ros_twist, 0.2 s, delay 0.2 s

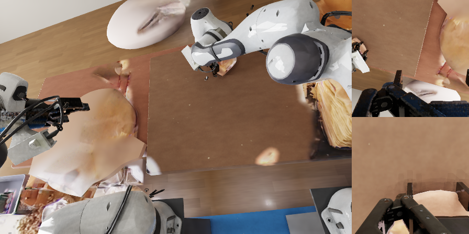R 698 43 18, 5 2 -100, 92 40 6, 62. L 297 426 434, 44 -14 -89, -14 96 -23, 87. Camera -3 -2 856, 46 25 -85, -3 -95 -30

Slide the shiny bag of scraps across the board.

right_twist: {linear: {x: 0.048, y: -0.108, z: -0.001}, angular: {x: 0.01, y: 0.01, z: 0.00}}
right_gripper: {position: 0.062}
left_twist: {linear: {x: -0.072, y: 0.100, z: -0.078}, angular: {x: -0.36, y: 0.09, z: 0.22}}
left_gripper: {position: 0.087}
